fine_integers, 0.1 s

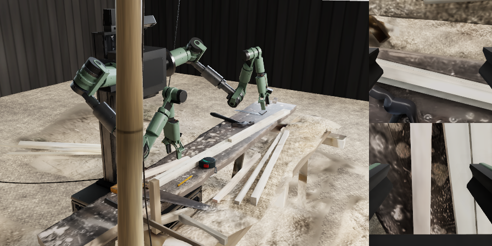R 252 -112 63, 0 15 -99, 96 -27 -4, 65. L 462 528 175, 19 10 -98, 13 -99 -8, 75. Camera 1229 -1488 845, -52 78 -34, 83 55 0
25232,-11160,6273,-24072,-18247,-1308,6539,46156,52833,17550,-30307,-1817,-2973,7540

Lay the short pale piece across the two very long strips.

23316,-12754,5765,-24582,-18303,-1323,6594,46163,52838,17553,-30306,-1820,-2973,7540
